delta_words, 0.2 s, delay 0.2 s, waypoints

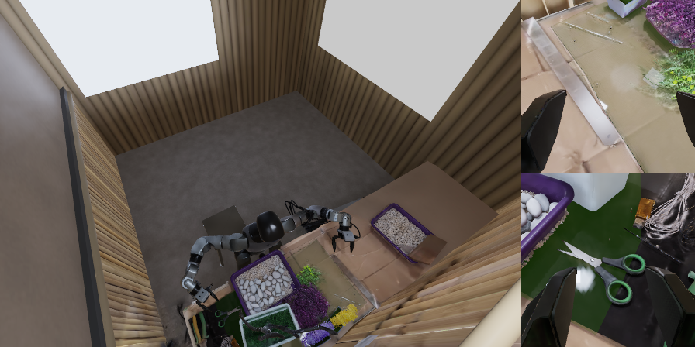R -230 1327 187, 72 50 -49, -57 2 -82, 48. L 432 1262 436, -6 61 -79, -100 -5 4, 82. Camera 1433, 0 80 60, 100 0 0

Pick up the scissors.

R left 3 down 45 near 10 tipaway 4 ccw 4 tipleft 7 close 1
